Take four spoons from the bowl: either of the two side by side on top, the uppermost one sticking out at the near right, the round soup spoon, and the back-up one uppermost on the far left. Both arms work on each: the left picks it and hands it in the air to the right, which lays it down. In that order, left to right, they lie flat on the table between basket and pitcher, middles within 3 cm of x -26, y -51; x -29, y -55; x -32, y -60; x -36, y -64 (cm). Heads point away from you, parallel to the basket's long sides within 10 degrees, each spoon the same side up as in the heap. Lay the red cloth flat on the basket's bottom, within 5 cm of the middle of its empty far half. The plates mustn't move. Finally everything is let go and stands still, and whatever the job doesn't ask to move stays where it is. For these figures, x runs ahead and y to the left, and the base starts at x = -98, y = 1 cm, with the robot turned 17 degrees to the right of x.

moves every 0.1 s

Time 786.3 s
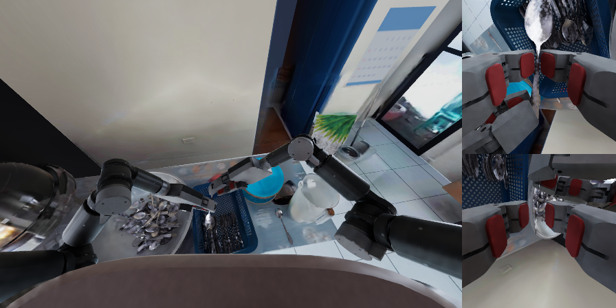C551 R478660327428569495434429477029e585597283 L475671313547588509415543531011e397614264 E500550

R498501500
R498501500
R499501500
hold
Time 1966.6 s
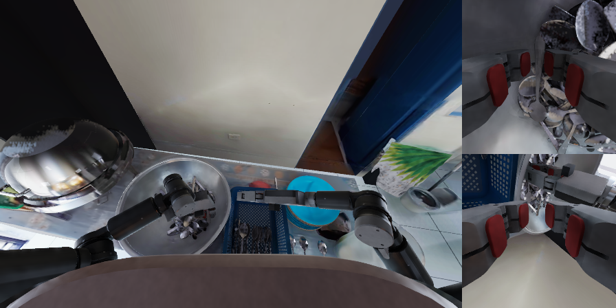C550 R508657321427562530432429480032e606621241 L465712319516599506403517485029e411612266 E500550

L500498500
hold
hold
hold
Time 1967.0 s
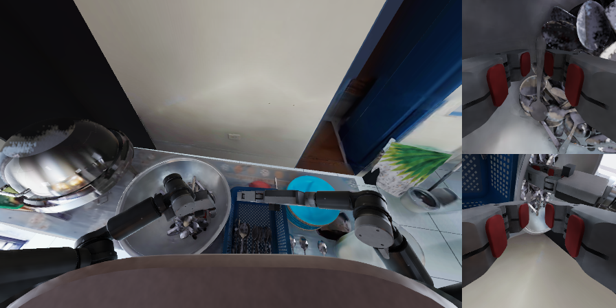C550 R508657321427562530432429480030e606621241 L466712319516598506403517485029e411612266 E500550

hold
hold
R500501500500500500505
hold
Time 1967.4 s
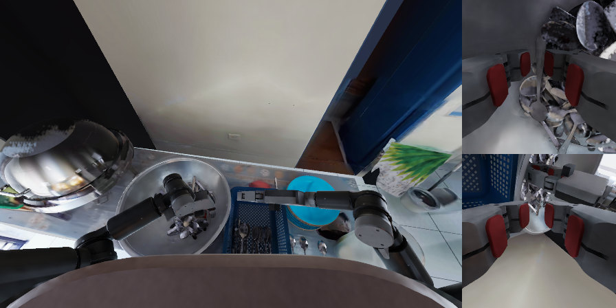C550 R508657321427562530432429480028e606621241 L466712319516598506403517485029e411612266 E500550

hold
R500500500500500500506
hold
hold
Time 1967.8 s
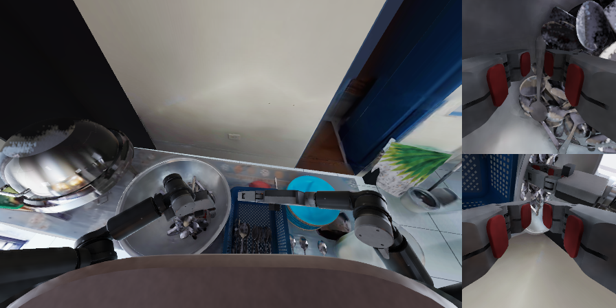C550 R508657321427562530432429480029e606621241 L466712319516598506403517485029e411612266 E500550

R500500500500500500505
hold
hold
R500500500500500500505
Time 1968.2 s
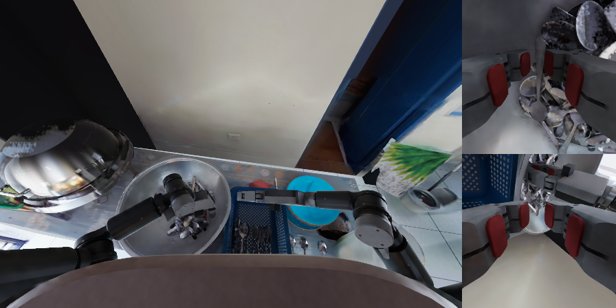C550 R508657321427562530432429480032e606621241 L466712319516598506403517485029e411612266 E500550

hold
hold
hold
hold
